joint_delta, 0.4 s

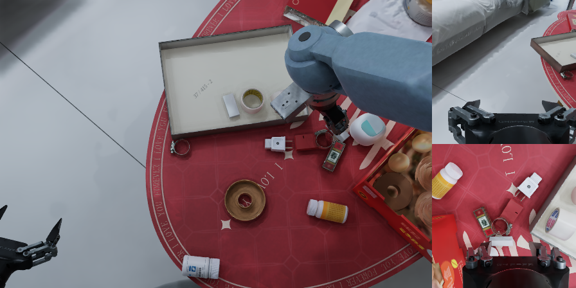R joints -127 -67 66 90 25 -13 -56, 476 -221 75, -2 -23 -97, 80 58 -15, 64. L joints 108 -79 -72 -135 -16 35 41, 299 330 129, 77 -22 -59, -25 -97 3, 104. Camera 163 4 1101, 25 -1 -97, -2 -100 0

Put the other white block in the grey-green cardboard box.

R486506497502475499500501
